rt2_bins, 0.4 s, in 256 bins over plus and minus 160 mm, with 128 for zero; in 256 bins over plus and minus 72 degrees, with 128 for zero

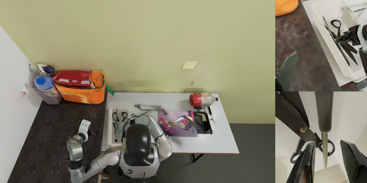R 238 160 71, 35 32 -88, -3 94 33, 32. L 161 280 255, 73 -33 -60, -37 -93 5, 82. Camera -152 21 1124, 56 -1 -83, 0 -100 1

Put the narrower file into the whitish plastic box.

0 127 91 177 128 128 128 156 128 128 128 128 128 128 0
